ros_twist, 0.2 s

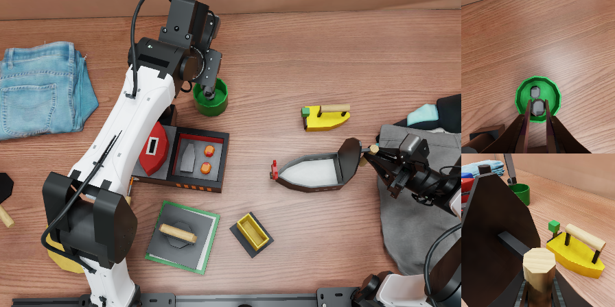R 295 -269 134, 64 73 -23, 75 -66 1, 17. L 475 76 206, 53 -18 -83, -32 -95 0, 20. Camera 25 31 893, 34 -1 -94, -3 -100 0

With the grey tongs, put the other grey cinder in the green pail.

right_twist: {linear: {x: 0.000, y: 0.000, z: 0.000}, angular: {x: 0.00, y: 0.00, z: 0.00}}
right_gripper: {position: 0.000}
left_twist: {linear: {x: 0.000, y: 0.000, z: -0.002}, angular: {x: 0.00, y: 0.00, z: 0.00}}
left_gripper: {position: 0.014}
